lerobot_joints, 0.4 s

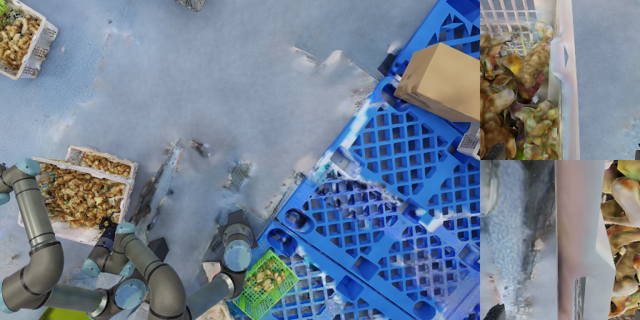R joints 148 -59 107 -138 -119 96, 305 238 301, 40 -26 -88, 60 80 3, 87. L joints 102 -45 70 -93 -71 46, 600 599 335, -40 26 -88, 60 80 -3, 88. Camera 549 -442 1749, -13 3 -99, -34 -94 1
{"right_j1.pos": 147.8, "right_j2.pos": -58.9, "right_j3.pos": 107.0, "right_j4.pos": -137.7, "right_j5.pos": -118.8, "right_j6.pos": 96.1, "right_grip.pos": 100, "left_j1.pos": 101.8, "left_j2.pos": -45.1, "left_j3.pos": 69.5, "left_j4.pos": -93.5, "left_j5.pos": -70.7, "left_j6.pos": 46.1, "left_grip.pos": 100}

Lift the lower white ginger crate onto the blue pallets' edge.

{"right_j1.pos": 147.8, "right_j2.pos": -58.9, "right_j3.pos": 107.0, "right_j4.pos": -137.7, "right_j5.pos": -118.8, "right_j6.pos": 96.1, "right_grip.pos": 100, "left_j1.pos": 102.7, "left_j2.pos": -44.7, "left_j3.pos": 74.3, "left_j4.pos": -98.8, "left_j5.pos": -70.3, "left_j6.pos": 47.0, "left_grip.pos": 100}
